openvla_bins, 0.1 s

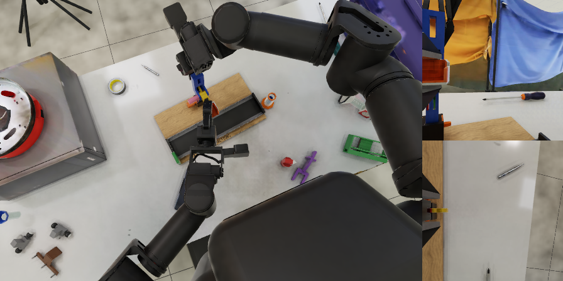R -63 -227 755, -15 -5 99, 88 -47 11, 28. L -9 -106 776, 3 -94 33, 8 33 94, 28. Camera 893, 0 -19 -98

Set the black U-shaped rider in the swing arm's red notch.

128 128 129 128 128 128 0 128 128 128 128 128 128 0
